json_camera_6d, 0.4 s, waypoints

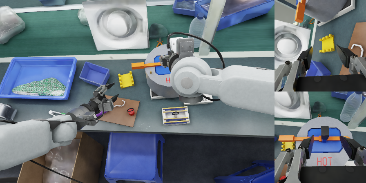R 136 -134 734, 6 -31 95, 99 -9 -9, 60. L -98 -9 849, 49 -47 74, 28 88 38, 52. Camera 850, -12 -44 -89
{"right": {"position": [0.136, -0.134, 0.734], "rotation": [-0.112, -0.946, -0.303, 0.992, -0.089, -0.088], "gripper": 0.060}, "left": {"position": [-0.098, -0.009, 0.849], "rotation": [0.830, -0.020, -0.558, 0.275, 0.884, 0.378], "gripper": 0.052}}

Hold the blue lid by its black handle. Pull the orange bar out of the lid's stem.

{"right": {"position": [0.136, -0.134, 0.734], "rotation": [-0.112, -0.946, -0.303, 0.992, -0.089, -0.090], "gripper": 0.060}, "left": {"position": [-0.058, -0.046, 0.838], "rotation": [0.844, 0.275, -0.461, 0.180, 0.664, 0.726], "gripper": 0.052}}
